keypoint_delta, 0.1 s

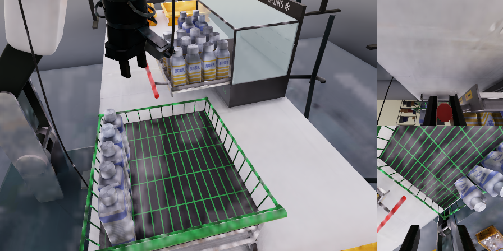R -141 281 572, -5 100 6, -55 2 -83, 47. L -239 445 1133, 15 82 -55, 96 0 27, 15. Camera 575, -2 63 77, 100 3 0

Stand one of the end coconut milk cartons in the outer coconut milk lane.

R464510441506499505471496524 L500500500485500496514500504
